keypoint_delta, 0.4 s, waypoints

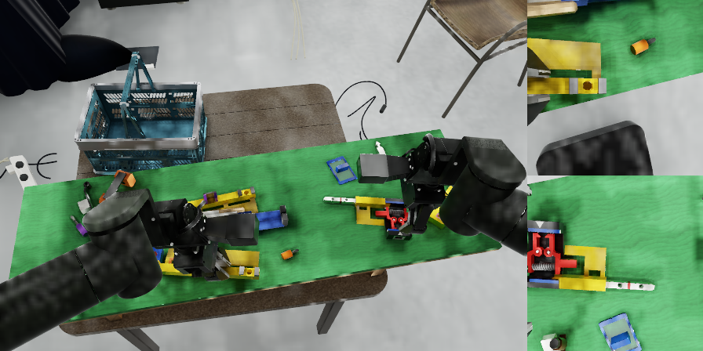R 269 715 400, -11 98 15, 1 -14 99, 106. L -81 744 278, 33 94 -3, -6 -1 -100, 16. Camera 937, 0 84 55, 100 0 0

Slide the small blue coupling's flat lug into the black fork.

R517518520476481472492518464 L499517499500500516498500484
